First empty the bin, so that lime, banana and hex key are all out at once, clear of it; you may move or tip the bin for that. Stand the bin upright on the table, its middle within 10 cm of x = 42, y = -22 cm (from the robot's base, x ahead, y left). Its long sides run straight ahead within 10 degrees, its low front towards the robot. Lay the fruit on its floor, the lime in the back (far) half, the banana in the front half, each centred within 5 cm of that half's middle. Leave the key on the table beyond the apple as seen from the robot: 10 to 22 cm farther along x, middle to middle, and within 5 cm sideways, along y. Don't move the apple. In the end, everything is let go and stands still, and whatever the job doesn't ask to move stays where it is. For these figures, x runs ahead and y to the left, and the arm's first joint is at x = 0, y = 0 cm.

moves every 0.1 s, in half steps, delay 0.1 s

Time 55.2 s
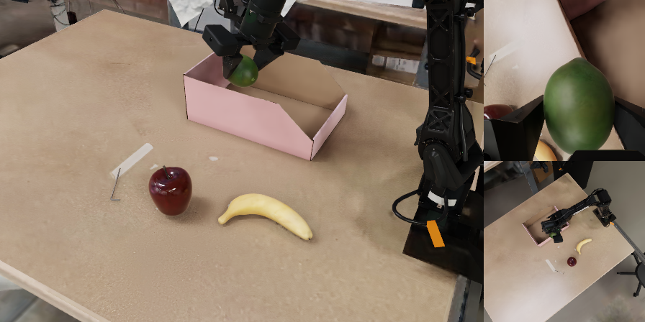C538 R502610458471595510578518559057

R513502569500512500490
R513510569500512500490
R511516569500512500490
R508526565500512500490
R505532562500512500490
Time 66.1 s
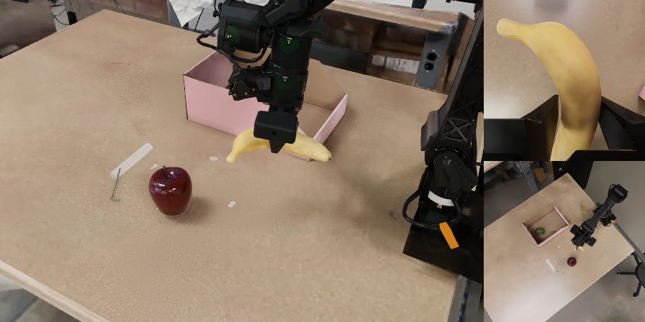C538 R517616409495600502517499598034

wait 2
R504500515500496500490
R507498532502492501490
R511496553502488501490
R515494564500486500490
R517494569500484500490
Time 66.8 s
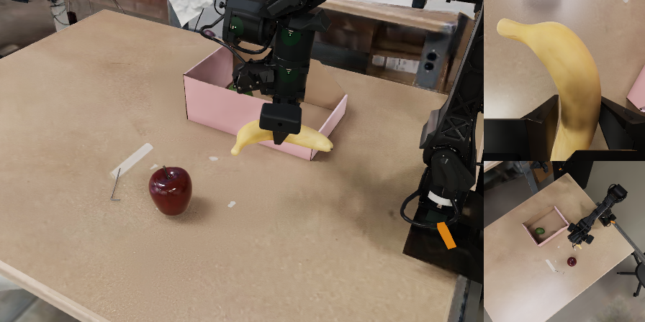C538 R518616417495600502512499599034

R516494567500482500490
R516494567501482498490
R515494568501484498490
R515492568500484500490
R517494569500484500490
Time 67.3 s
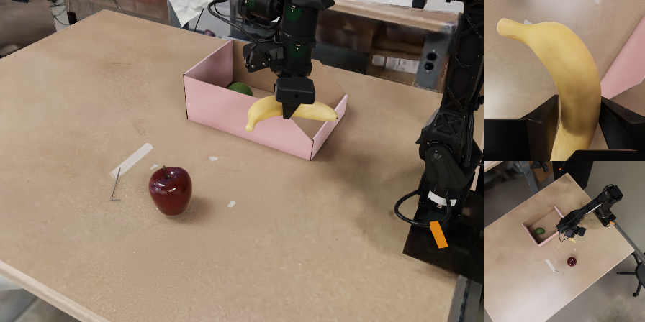C538 R522614433495600500498499600034

R515494568500482500490
R515494568500482500490
R518494567500484500490
R518494567500484500490
R516492567500484500490
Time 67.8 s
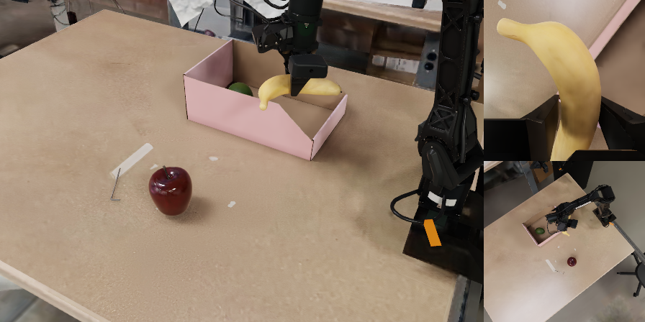C538 R526613450495600499483500599034

R515492568500484500490
R515494568502484501490
R515498568502482501490
R516516562501482498490
R514532557501484498490
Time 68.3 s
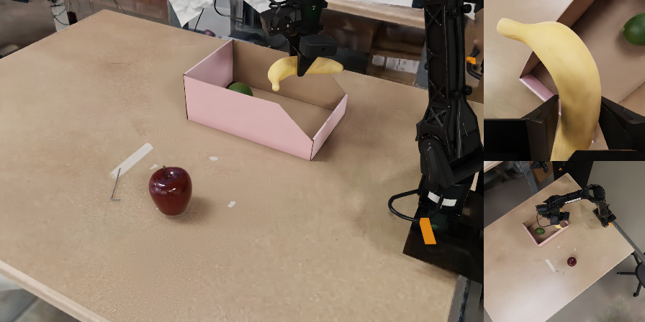C538 R529612467494600498469500595034

R510550542500484500490
R506558531500482500490
R504566520500484500490
R501570512500484500490
R501570507500484500490
